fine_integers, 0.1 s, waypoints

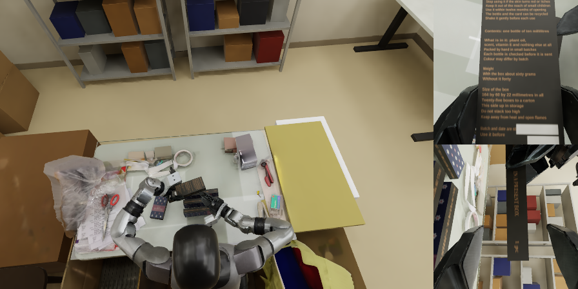R 273 0 157, 65 76 -7, 8 2 100, 55. L 306 88 154, 10 -62 -77, -96 -25 8, 61. Camera -89 -46 1124, 54 -4 -84, -9 -100 -2
27265,-6,15654,7386,18784,17837,5523,30627,8842,15391,20691,-15501,6579,6085

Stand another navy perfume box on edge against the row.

27663,448,15728,7491,18792,17858,5030,30656,8888,15409,20711,-15431,6726,4684
